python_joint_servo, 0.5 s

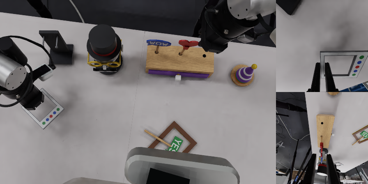R joints -78 -41 53 -56 -81 72 24, 486 -123 217, 4 27 -96, -100 -5 -6, 24. L joints -43 63 -60 -77 73 55 102, 281 374 62, -10 -1 -100, -57 -82 6, 9. Camera 129 11 934, 24 3 -97, 13 -99 0
right.servo_j([-1.354, -0.711, 0.924, -0.979, -1.409, 1.264, 0.427])
right.gripper.move(0.024)
left.servo_j([-0.754, 1.103, -1.045, -1.339, 1.270, 0.952, 1.778])
left.gripper.move(0.009)

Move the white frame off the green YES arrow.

left.servo_j([-0.707, 1.073, -1.018, -1.107, 1.347, 0.796, 2.163])
left.gripper.move(0.000)
